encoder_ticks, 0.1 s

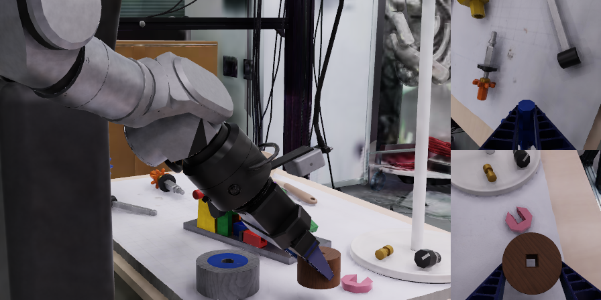R joints 26 -26 30 -113 34 38 -34, 241 -238 51, 71 -7 -71, -7 -100 3, 58. L joints 47 57 -14 -108 13 -2 129, 142 372 78, 60 -21 -77, -80 -26 -55, 18. Camera -261 -909 385, 47 86 -21, 88 -48 0
2349,1749,2393,760,2430,2480,1665,58,2582,2701,1890,815,2199,2022,3517,18

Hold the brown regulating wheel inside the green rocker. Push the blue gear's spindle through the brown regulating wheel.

2344,1732,2405,747,2425,2493,1642,17,2602,2723,1907,770,2223,2047,3494,0
